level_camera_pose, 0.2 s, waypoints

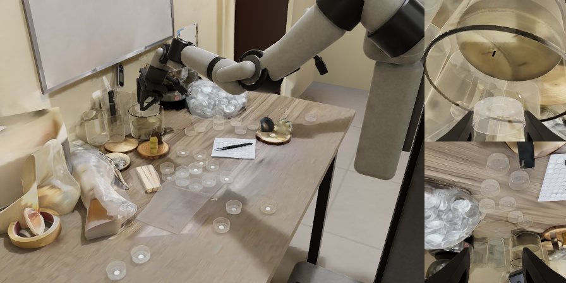R 200 427 1165, -50 86 9, -17 0 -98, 38. L -211 508 1127, -46 89 3, 33 20 -92, 36. Camera 611, 0 49 87, 100 0 0
R550607541450586509483500402038 L447627532454589503533520408036

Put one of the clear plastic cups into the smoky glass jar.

R550607541450586509483500402039 L447627532454589504536522409029
